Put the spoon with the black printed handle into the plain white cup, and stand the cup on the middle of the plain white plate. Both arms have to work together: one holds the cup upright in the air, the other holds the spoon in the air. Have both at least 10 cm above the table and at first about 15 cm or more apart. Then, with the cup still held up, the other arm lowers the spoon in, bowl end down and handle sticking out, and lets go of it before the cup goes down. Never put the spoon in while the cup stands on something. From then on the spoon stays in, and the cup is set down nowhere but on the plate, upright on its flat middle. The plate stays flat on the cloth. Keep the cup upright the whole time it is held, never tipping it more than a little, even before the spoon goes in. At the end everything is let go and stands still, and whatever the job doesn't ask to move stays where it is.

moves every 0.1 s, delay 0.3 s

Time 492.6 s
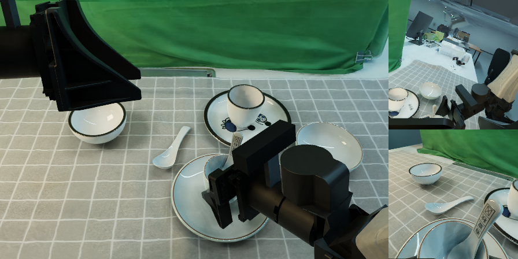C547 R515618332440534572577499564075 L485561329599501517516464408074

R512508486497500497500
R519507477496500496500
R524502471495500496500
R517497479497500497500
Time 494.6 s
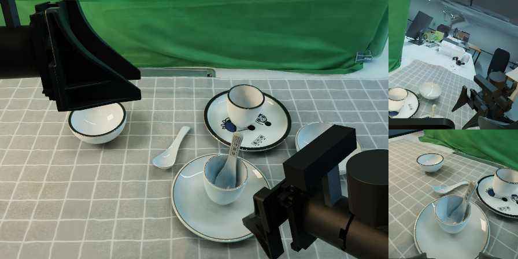C547 R529608314444547568577499564075 L485561329599501517516464408074

R498483502
R499486502
R499489502
R499488502
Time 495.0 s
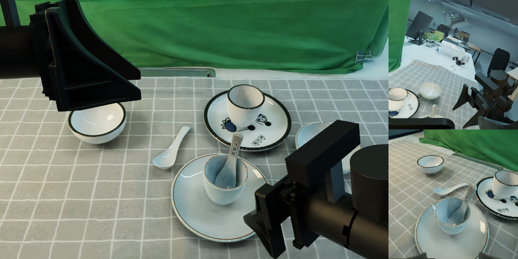C547 R529605315443546568577499564075 L485561329599501517516464408074

R499488502
R499488502
R499489502
R499493501
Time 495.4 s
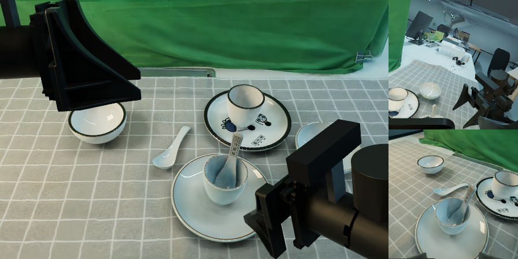C547 R529606314443546568577499564075 L485561329599501517516464408074

hold
R501502499
hold
hold
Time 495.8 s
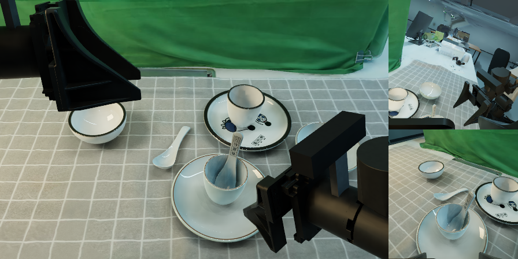C547 R529602315443544569577499564075 L485561329599501517516464408074

hold
hold
hold
hold
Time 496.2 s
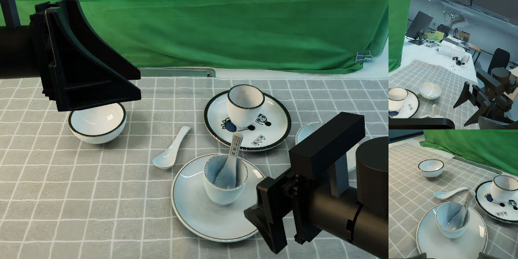C547 R529603315443545569577499564075 L485561329599501517516464408074

hold
hold
hold
hold
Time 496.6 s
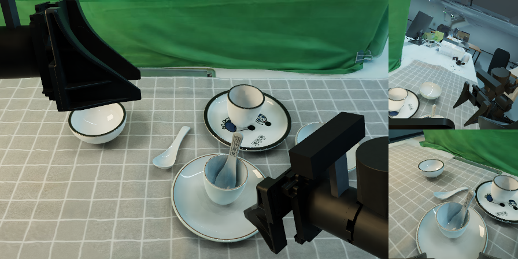C547 R529603315443545569577499564075 L485561329599501517516464408074

hold
hold
hold
hold
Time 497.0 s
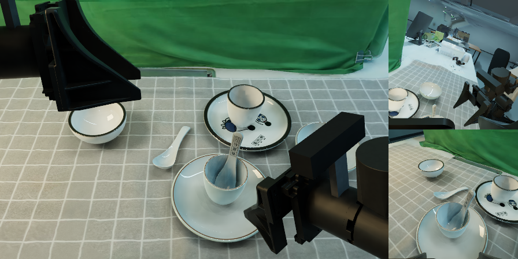C547 R529603315443545569577499564075 L485561329599501517516464408074

done
